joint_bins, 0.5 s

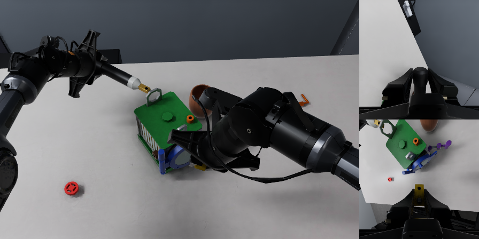R joints 46 91 -74 7 56 50, 273 -40 193, 23 30 -93, -21 -91 -35, 20. L joints -15 127 -107 -21 33 -51, 587 186 152, 66 -29 -70, 57 -41 71, 35. Camera -8 16 719, 59 -4 -81, -6 -100 0

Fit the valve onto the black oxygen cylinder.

125 122 129 125 126 113 0 128 128 128 128 128 128 0
